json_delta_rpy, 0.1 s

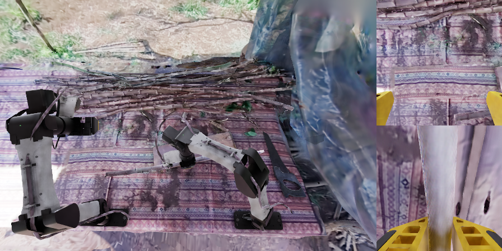R 226 -18 84, 0 -1 -100, 97 23 0, 18. L 276 377 308, 52 0 -86, 2 -100 1, 94. Camera -95 -19 957, 51 0 -86, 2 -100 1

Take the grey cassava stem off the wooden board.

{"right": {"position": {"x": -24.3, "y": -4.5, "z": -3.5}, "rotation": {"roll": 0.0, "pitch": 0.0, "yaw": -1.7}, "grip": 0.05}}
